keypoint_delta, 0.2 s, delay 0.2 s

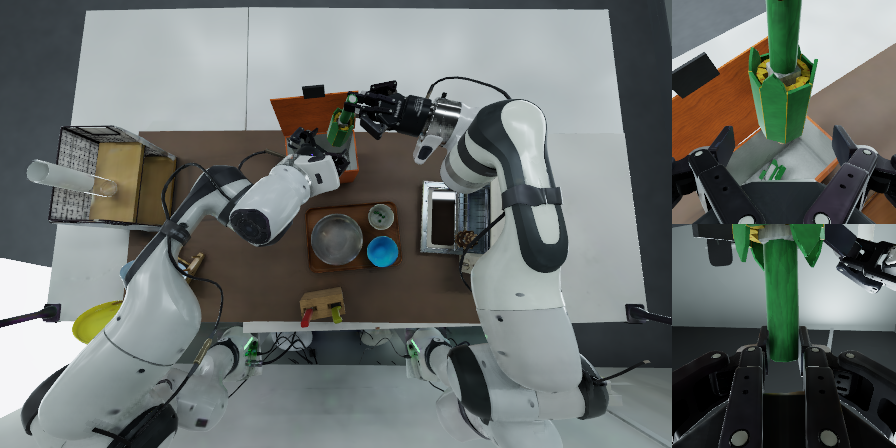R 33 439 312, -96 6 29, -29 -8 -95, 24. L -14 534 269, 36 60 71, 82 16 -55, 85. Camera 874, 0 100 9, 100 0 0

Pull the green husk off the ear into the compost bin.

R500500501493498477507502523 L508514518504500498495500502
